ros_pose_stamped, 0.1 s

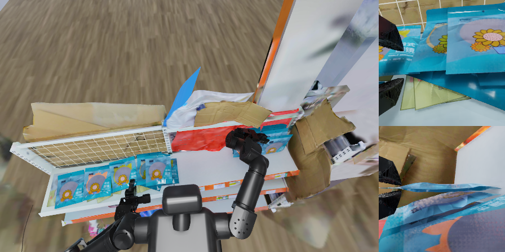R 546 -593 196, 3 -92 -39, 98 10 -15, 11. L 346 341 33, 77 7 -63, -63 -1 -77, 46. Camera -111 -39 1375, 56 -1 -83, -5 -100 -2
right_pose: {position: {x: 0.5459, y: -0.5933, z: 0.1965}, orientation: {x: 0.530, y: 0.644, z: -0.414, w: 0.365}}
right_gripper: {position: 0.0108}
left_pose: {position: {x: 0.3461, y: 0.3407, z: 0.0330}, orientation: {x: -0.654, y: 0.623, z: -0.280, w: 0.324}}
left_gripper: {position: 0.0464}

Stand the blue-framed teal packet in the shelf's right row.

right_pose: {position: {x: 0.5534, y: -0.5922, z: 0.1905}, orientation: {x: 0.529, y: 0.644, z: -0.414, w: 0.366}}
right_gripper: {position: 0.0000}
left_pose: {position: {x: 0.3651, y: 0.3432, z: 0.0335}, orientation: {x: -0.653, y: 0.622, z: -0.283, w: 0.326}}
left_gripper: {position: 0.0472}
